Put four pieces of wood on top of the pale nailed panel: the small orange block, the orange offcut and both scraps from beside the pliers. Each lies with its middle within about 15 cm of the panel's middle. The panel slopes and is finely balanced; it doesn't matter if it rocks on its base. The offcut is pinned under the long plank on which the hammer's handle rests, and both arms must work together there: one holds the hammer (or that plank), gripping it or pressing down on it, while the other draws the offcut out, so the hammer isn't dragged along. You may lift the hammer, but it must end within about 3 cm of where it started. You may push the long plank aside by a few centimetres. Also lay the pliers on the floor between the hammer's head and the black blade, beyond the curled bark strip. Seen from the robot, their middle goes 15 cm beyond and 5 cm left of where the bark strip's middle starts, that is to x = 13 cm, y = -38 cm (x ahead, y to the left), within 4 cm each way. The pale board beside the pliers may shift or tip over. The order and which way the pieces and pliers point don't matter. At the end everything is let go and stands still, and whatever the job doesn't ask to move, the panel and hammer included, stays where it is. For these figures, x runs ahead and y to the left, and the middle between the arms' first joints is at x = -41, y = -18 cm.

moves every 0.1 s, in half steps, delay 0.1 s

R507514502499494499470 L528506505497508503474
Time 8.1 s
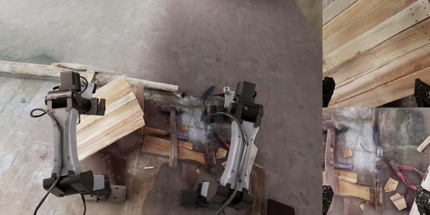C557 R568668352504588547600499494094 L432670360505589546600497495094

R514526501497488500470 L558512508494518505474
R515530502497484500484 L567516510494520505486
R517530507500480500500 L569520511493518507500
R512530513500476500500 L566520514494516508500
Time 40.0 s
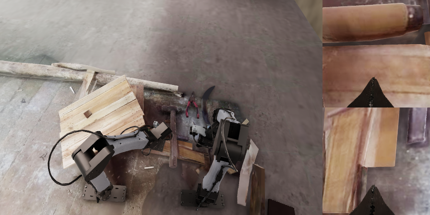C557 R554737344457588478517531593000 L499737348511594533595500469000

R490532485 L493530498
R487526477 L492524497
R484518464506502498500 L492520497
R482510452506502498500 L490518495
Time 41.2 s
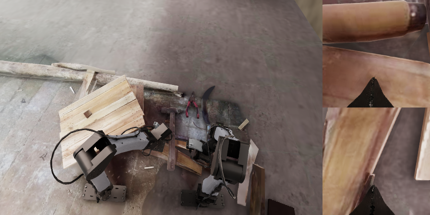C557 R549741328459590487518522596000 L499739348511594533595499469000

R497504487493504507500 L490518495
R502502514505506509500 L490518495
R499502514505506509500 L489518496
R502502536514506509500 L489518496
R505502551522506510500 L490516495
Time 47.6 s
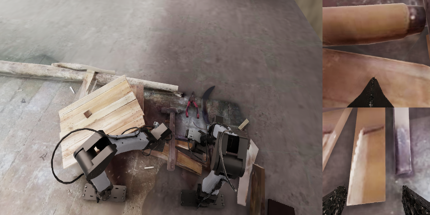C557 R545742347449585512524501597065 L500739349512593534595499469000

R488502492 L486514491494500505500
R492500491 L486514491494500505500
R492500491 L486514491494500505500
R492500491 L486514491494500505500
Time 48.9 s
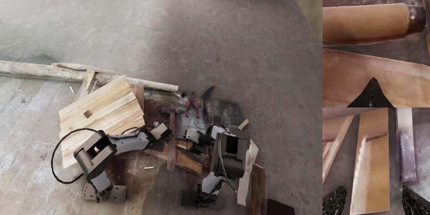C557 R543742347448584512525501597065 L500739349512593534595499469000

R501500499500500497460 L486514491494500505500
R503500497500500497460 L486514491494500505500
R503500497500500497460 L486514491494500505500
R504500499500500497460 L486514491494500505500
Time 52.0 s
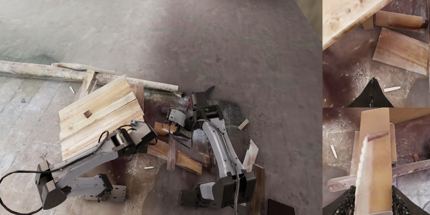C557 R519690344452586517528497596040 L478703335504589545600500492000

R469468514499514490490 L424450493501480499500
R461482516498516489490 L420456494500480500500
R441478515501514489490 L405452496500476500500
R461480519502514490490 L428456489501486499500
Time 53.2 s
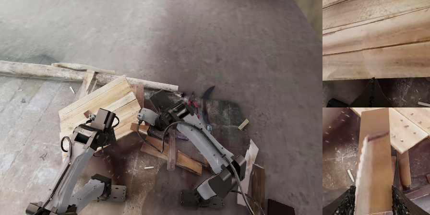C557 R491686340460590514533500595040 L440695337485590540595502532000

R439490546517516498490 L447464488507498499500
R435490547517516498490 L445464492508498501500
R415490546518514500490 L425460494508488501500
R434492543517512501490 L452460500511496501500
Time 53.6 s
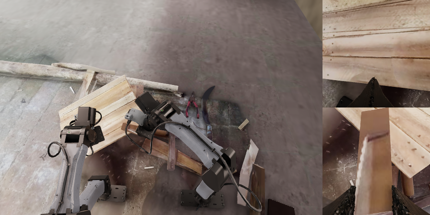C557 R480687341462591515534499594040 L428694335480591536590503543000

R435496544517514501490 L453460507513498502500
R431496545518516500490 L445462511514496504500
R412496546518514500490 L423460512515488505500
R431496543517512501490 L446460518517494507500
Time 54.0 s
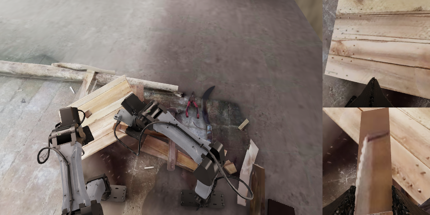C557 R470688341463592517536498593040 L417692333476591533585504552000

R434500543517514501490 L446460521518496508500
R431502543517514501490 L438460523518494508500
R413504540518512500490 L415456519519486510500
R433506536516510500490 L439456522519492510500
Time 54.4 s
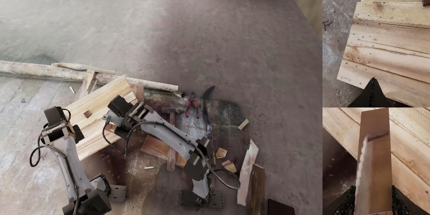C557 R459690342464591519538496592040 L406693333473592530580504560000

R435510536517512501490 L440458523521494511500
R435508539518514503490 L434456521521492511500
R418508540520514504490 L417456520519486512500
R407516537521512508490 L414458523520486514500
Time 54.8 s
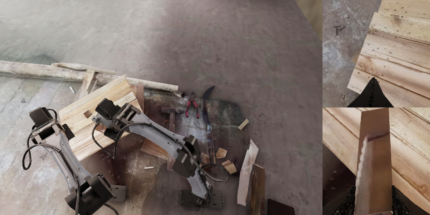C557 R448693342465591521539495592040 L396693334470591529574503567000

R407520537521514508490 L415458525522486515500
R417516539522514510490 L424456522520488517500
R428520542522514510490 L431454524519490515500
R446524542519512507490 L439454525519492515500
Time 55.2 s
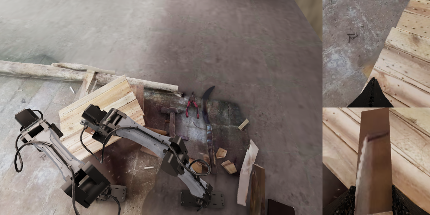C557 R436698342464590523541493591040 L384694334466590528566502575000

R458526543517512504490 L446454521519494515500
R462526542515510505490 L453456520516494515500
R466516540515510505490 L466454519515496514500
R474512537515508502490 L475454520515500514500
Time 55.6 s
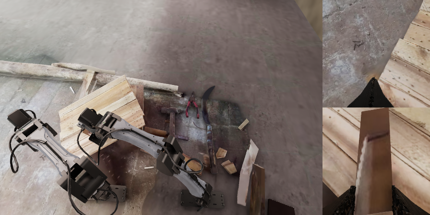C557 R432703343465590525543492590040 L377694335463588528562502578000

R478514535513508499490 L482454516513500512500
R479516534511508498490 L485456513513500512500
R485518532512508495490 L488456513512500511500
R493520528509506492490 L488456513512500511500
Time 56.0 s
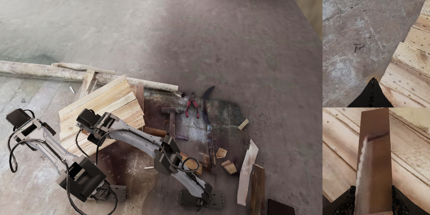C557 R430705344464590525543492590040 L376694335462588528562502578000

R497522527508506491490 L488456513512500511500
R498518525509506492490 L488458513512500511500
R501516526509506492490 L488458513512500511500
R501510526510506494490 L489458512512500511500
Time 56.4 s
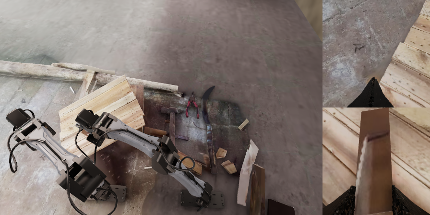C557 R429707344466591524543492590040 L376693335462588529562502578000

R498508525512506495490 L489458512512500511500
R498508525512506495490 L489458515512500511500
R498508525512506495490 L488458513512500511500
R498508525512506495490 L489458512512500511500
R497508527510506496490 L489458512512500511500
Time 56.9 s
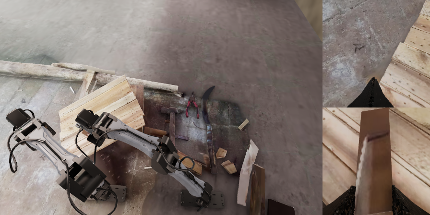C557 R429707344467591524543492590040 L376693335462588529562502578000

R497508527511506498490 L489458512512500511500
R497508527511506498490 L489458515512500511500
R497510527511506498490 L491458514512500511500
R497510527511506498490 L491462511511500509500
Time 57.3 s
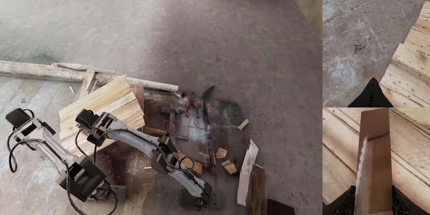C557 R430707344467591524543492590040 L375693336461587529562502578000

R497510527511506498490 L494468511509502508500
R497510527511506498490 L495468510509500508500
R497510527511506498490 L495468510509500508500
R496510525510506496490 L494468508509500508500
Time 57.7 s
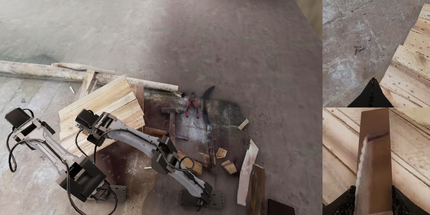C557 R430707344468591525544491589040 L375692336461587530562502578000

R496510520509504498490 L494468508509500508500
R495506515 L495468510509500508500
R494496511 L495468510509500508500
R494492508 L495468510509500508500
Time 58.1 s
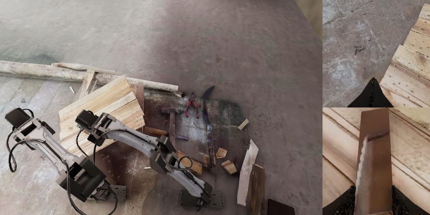C557 R430709346470591528545488589040 L375692336461587530562502578000

R494492508 L495468510509500508500
R494494508 L495468510509500508500
R494494508 L495472510508502506500
R494494508 L497480505507502505500
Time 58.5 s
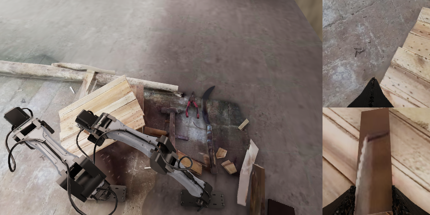C557 R430709346470591528545488588040 L375690336459586531562501578000

R494494508 L500488503
R495494507 L501492499
R495494507 L501492499
R495494507 L501492499
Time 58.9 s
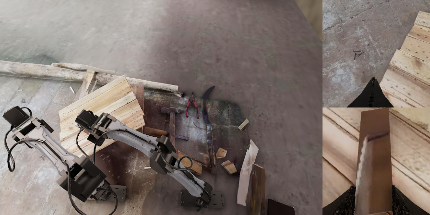C557 R430709346470591528545488588040 L374689337459585533563500578000

R495494507503500503533 L501492499
R495494507503500503533 L501492499
R495494507503500503528 L501492499
R495494507 L501492499
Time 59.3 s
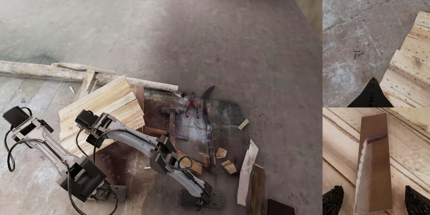C557 R430709346470591528545488588071 L374689337459585533563500578000

R497494505 L500494497
R497496505 L499498499
R497496505
R510462499505502509500
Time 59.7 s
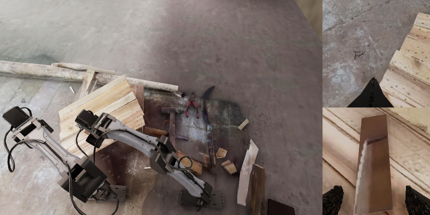C557 R429709346469591528545488588071 L374688337458584533562500578000

R522428494510502518500
R556400485506506510500
R585376481501508504500
R595382483500510503500
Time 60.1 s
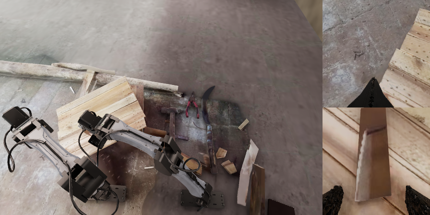C557 R433706345468590529546488588071 L374688337458584533562500578000

R609412478497512500500
R617442482496512496500
R591464489496510496500
R584468490497510500500
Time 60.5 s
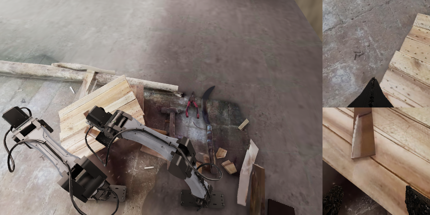C557 R446694342469590530550488586071 L374688337458584534562500578000

R587468487499510501500
R600462486500510503500
R574450493502508509500
R571454493504508510500
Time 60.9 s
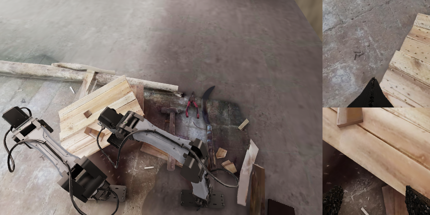C557 R459694339474592529553488584071 L374688337458584534562500578000

R576468489502508509500
R592480486501510507500
R570474492501508510500
R566474493503508513500
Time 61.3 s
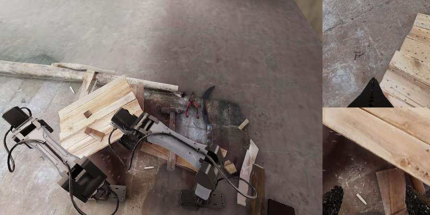C557 R472693337476592530557488582071 L374688337458584534562500578000

R566484490502506511500
R582498484501506510500
R560490490501504510500
R559488488502502511500
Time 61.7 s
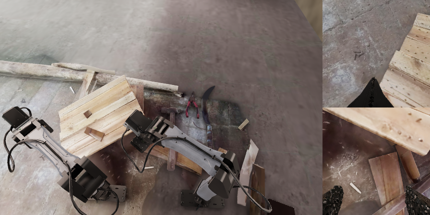C557 R485694336477592532562489578071 L374688337458584534563500578000

R560492487502502511500
R576504481501502510500
R558496484501500510500
R553494485502498511500
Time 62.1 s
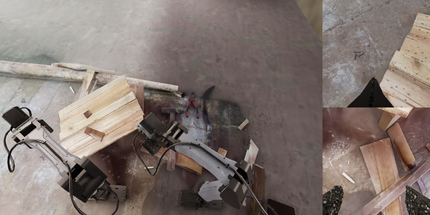C557 R496696334477592533566489575071 L374688337458584534563500578000

R559500485502498511500
R576508481501500510500
R556500482501498510500
R551498482501496510500
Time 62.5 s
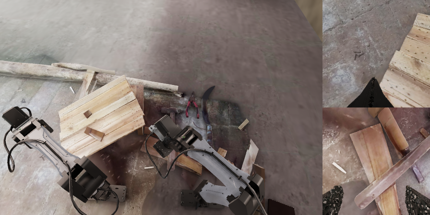C557 R508699333477591534570491571071 L374688337458584534563500578000

R557506479499496508500
R574514475498498507500
R555506475500496506500
R553506472498492507500
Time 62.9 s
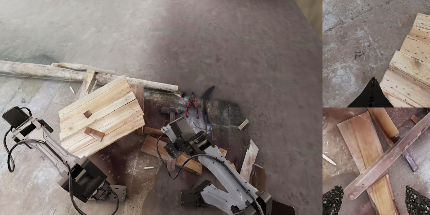C557 R519701332477590536574491567071 L374688337458584534563500578000

R559514467497492505500
R576522462494496505500
R553514464496492504500
R548514463495488507500
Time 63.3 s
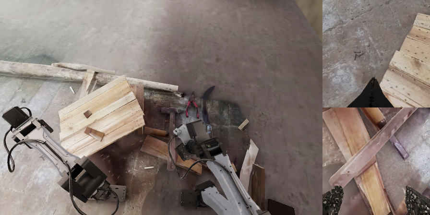C557 R531703331478590539578492563071 L374688337458584534563500578000

R549518462495486507500
R566522460495492507500
R541514461497486508500
R533512462497482508500
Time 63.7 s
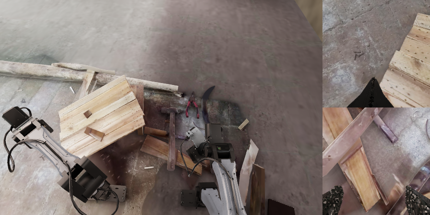C557 R544706329481590538581493558071 L374688337458584534563500578000

R536514463498482510500
R552520462498486510500
R529516466499484511500
R522516470501480513500
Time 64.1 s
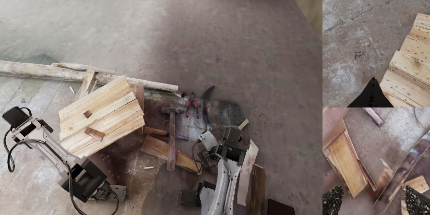C557 R557709326483591539584492554071 L374688337458584534563500578000

R526516472502480514500
R544520472502488514500
R523512477503486513500
R521510481505484512500
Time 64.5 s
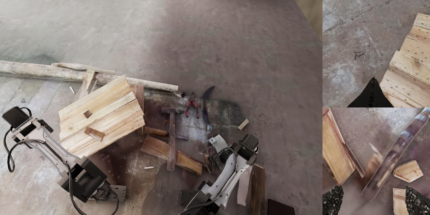C557 R568713323483592536585495553071 L374688337458584534563500578000

R528510483508486512500
R546514483506494513500
R529504490509492510500
R535498501512492505500
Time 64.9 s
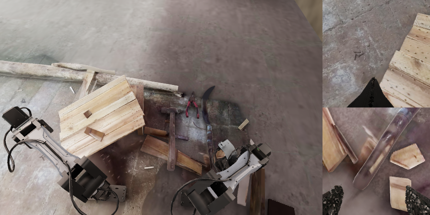C557 R576719319478592533585502553071 L374688337458584534563500578000

R551498503515494502500
R566504503514500504500
R563516505515500502500
R549518510516498500500
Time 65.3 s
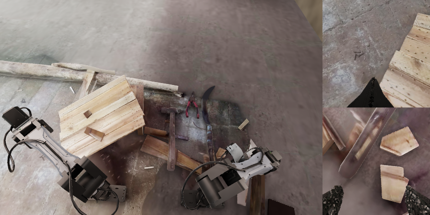C557 R586723316476591533586504552071 L374688337458584534563500578000

R539520514516496500500
R529512515514498501500
R515512516513498502500
R502508517513498502500
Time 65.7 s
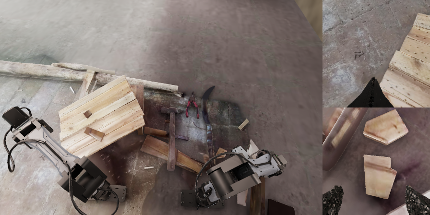C557 R593729316478591534586502551071 L374688337458584534563500578000

R493508517512498505500
R484510515512498508500
R481512514511498509500
R481510514511498509500
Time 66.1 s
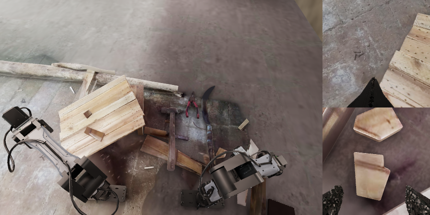C557 R595732317480592535586499551071 L374688337458584534563500578000

R481508514511498509500
R479508516509498510500
R478502514509498510500
R478496514509498510500
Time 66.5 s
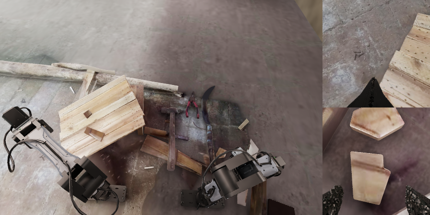C557 R595735317481592535586498552072 L374688337458584534563500578000

R478492511511500512500
R475492511509500513500
R475492511509500513500
R475492511509500513500
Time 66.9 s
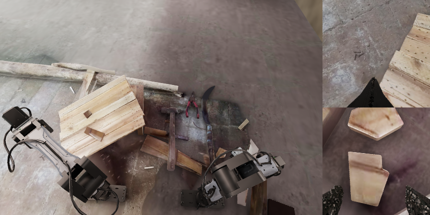C557 R596735318481592535585498552072 L374688337458584534563500578000

R475492511509500513500
R475492511509500513500
R474490510509500513500
R474490510509500513500
R475492508508500512500
R476492506505500512500
R477492504505500512500
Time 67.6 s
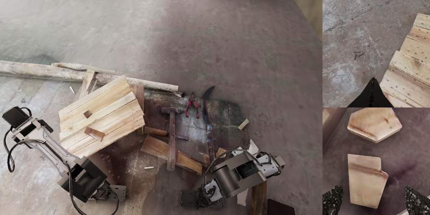C557 R595735318480591537586497552072 L374688337458584534563500578000

R477492504505500512500
R477492504505500512500
R477492504505500512500
R477492504505500512500
R478492506505500512500
R479494503504500510500
R482496500502500509500
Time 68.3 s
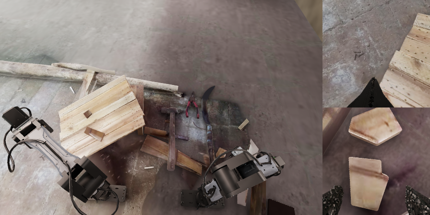C557 R595735319479590538586498552072 L374688337458584534563500578000

R483496499501500507500
R485496498501500507500
R486496499501500507500
R486496499501500507500
R486496499500500506500
R487502498500498506500
R489508499500498506500
R489508499500498506500
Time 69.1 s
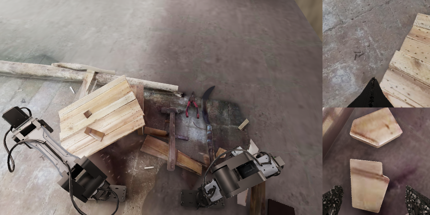C557 R594735319478590539586498552072 L374688337458584534563500578000

R493512501
R497514503
R498516504
R501518504
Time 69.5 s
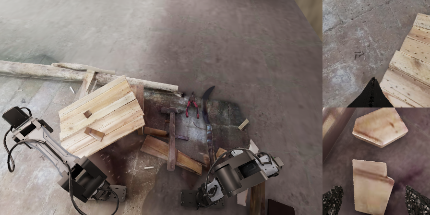C557 R593736319476589538586501552072 L374688337458584534563500578000

R501518504
R502518506
R502518506
R504514504
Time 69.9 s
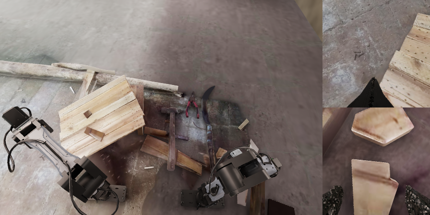C557 R593739319476589538586502552072 L374688337458584534563500578000

R501516504
R498520504
R496520501
R500500500500500500500
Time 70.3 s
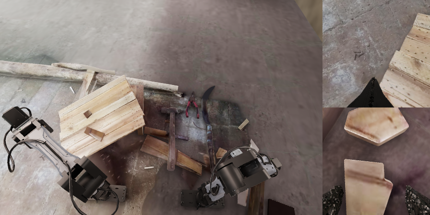C557 R594740320478589539586498552072 L374688337458584534563500578000

R500500500
R499498499
hold
R499498499500500500460
R499498499500500500460
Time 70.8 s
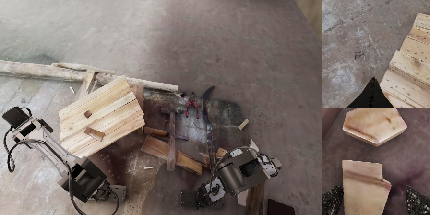C557 R594740320478589540586498552062 L374688337458584534563500578000

R499498499500500500460
R499498499500500500460
R499498499500500500460
R499500499500500500460
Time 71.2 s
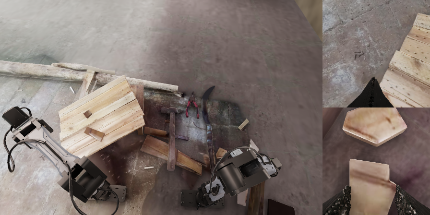C557 R594740320478589540586498552050 L374688337458584534563500578000

R494464500
R493428501
R471394507
R455374516503498497490
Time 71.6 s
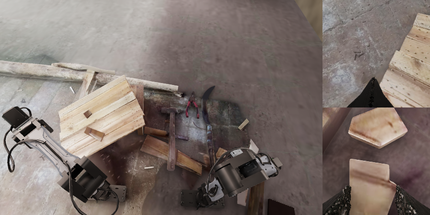C557 R594736320478589540586498552050 L374688337458584534563500578000

R425394518501496501490
R410422516498498507490
R407442516498502510490
R434460507497504508490
